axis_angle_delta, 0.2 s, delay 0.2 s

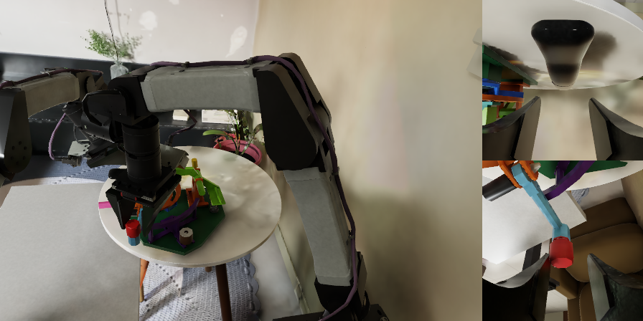R 201 22 108, 0 -2 -100, -55 -84 2, 41. L 490 35 61, -1 -50 -87, 100 -1 -1, 55. Camera -269 -20 560, 80 -24 -55, -21 -97 11

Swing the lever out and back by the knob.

right position: 0.6 0.6 -1.2; rotation: 0.43 -0.85 -0.29 2.9; gripper: 4.2
left position: 0.0 0.0 0.0; rotation: -0.30 -0.95 0.00 0.1; gripper: 5.6
